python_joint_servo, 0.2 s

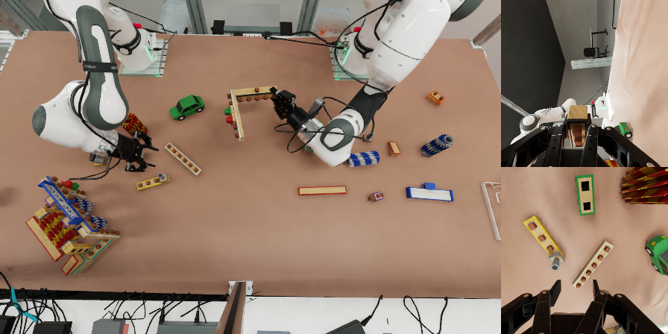R joints 61 28 -53 -120 57 121 72, 536 -331 133, -9 39 -92, -98 13 15, 57. L joints -13 40 -10 -112 -66 80 -114, 296 101 193, -75 -66 5, 3 -11 -99, 32. Camera 839 24 935, -32 0 -95, -1 100 0
right.servo_j([1.067, 0.488, -0.919, -2.087, 0.988, 2.112, 1.264])
right.gripper.move(0.057)
left.servo_j([-0.233, 0.703, -0.183, -1.958, -1.153, 1.401, -1.981])
left.gripper.move(0.032)

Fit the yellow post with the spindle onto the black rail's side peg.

right.servo_j([1.029, 0.556, -0.910, -2.018, 0.918, 2.142, 1.175])
left.gripper.move(0.000)
